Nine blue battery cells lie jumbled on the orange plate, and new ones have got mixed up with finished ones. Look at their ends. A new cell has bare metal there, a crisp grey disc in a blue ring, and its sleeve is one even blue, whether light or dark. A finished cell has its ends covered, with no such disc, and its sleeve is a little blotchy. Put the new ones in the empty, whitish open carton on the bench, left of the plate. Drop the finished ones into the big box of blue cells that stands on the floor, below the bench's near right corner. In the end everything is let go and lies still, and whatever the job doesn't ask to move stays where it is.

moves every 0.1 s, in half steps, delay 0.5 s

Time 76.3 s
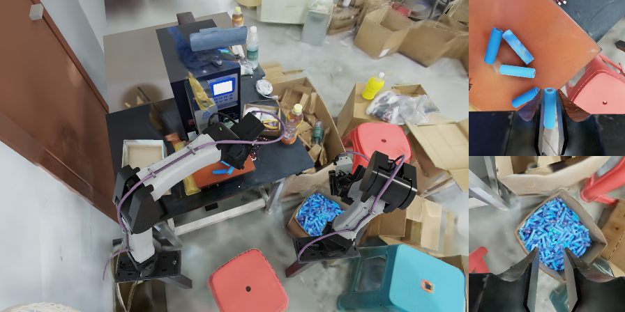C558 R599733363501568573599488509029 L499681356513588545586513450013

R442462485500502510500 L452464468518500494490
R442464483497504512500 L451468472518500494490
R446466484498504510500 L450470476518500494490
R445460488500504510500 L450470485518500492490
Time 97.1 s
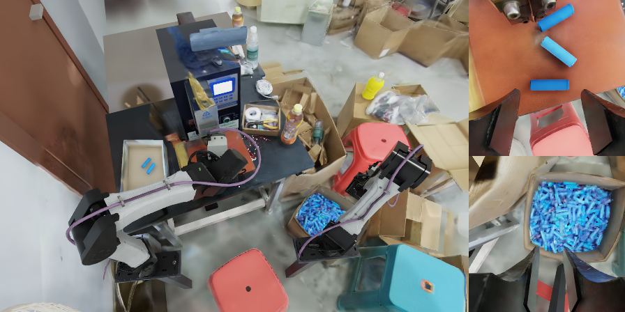C558 R627752363525579556580516442028 L485685355497563577600499505072

R497502495 L503540507493502505500
R497502495 L505538505493502503500
R499502496 L508536502493504503500
R499502496 L508534500493504505500
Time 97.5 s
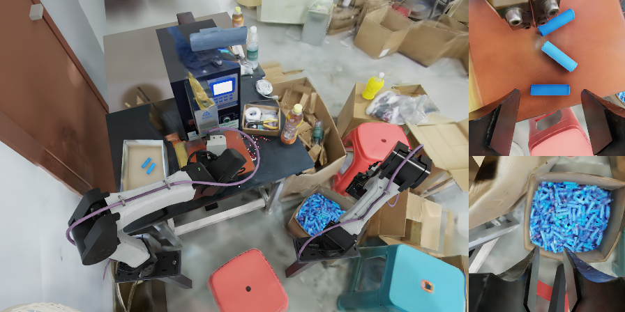C558 R627752363525579556580516442028 L485685356497562578600498505072

R499502496 L508532500493504503500
L508532500491502502500
L506532499491502502500
L504528499493502503500
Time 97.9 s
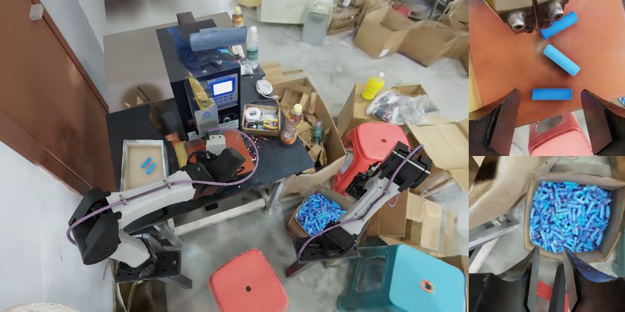C558 R627752363525579556580516442028 L484687357497562579600498506072

L502514498
L502506498
hold
L500500500500500500464
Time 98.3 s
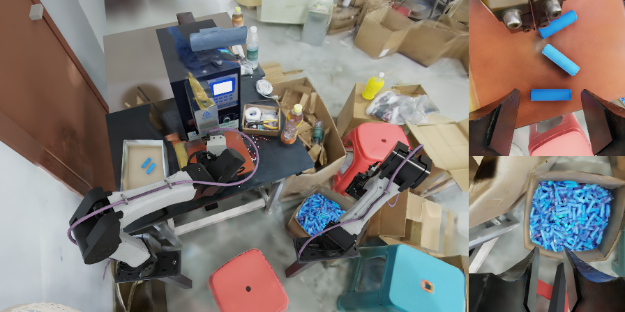C558 R627753362525579556580516442028 L485689357497563578600499505072

L500502500500500502464
L500502500500500502479
L500500500500500502488
L498500500500500502487
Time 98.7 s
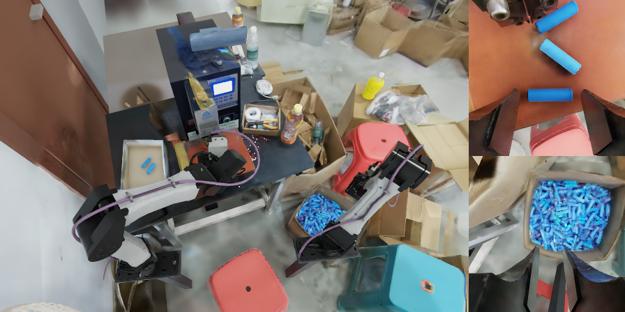C558 R627753362525579555580516442028 L485690357498564577600499504072

L498500500500500502487
hold
hold
hold
